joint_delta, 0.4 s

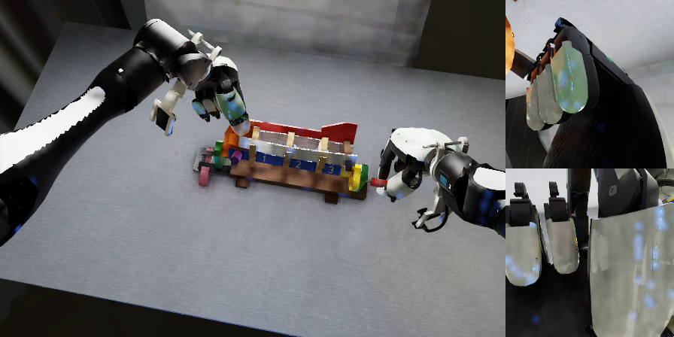R joints -32 -63 71 -77 -10 41, 463 -186 47, -13 65 -75, -97 6 22, 14, tips 39 92 67, 42 56 74, 24 77 -1, 40 74 -13, 55 71 -26. L joints 8 -80 100 7 50 9, 514 85 110, -32 -75 -58, 76 16 -63, 10, tips 21 -89 80, 23 -55 84, 15 -74 14, 32 -73 3, 49 -72 -7. Camera 152 16 750, 40 6 -92, 14 -99 0

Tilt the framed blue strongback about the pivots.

R503495498493494506486r500500500l500500500 L500500500501500499490t500500500r500500500
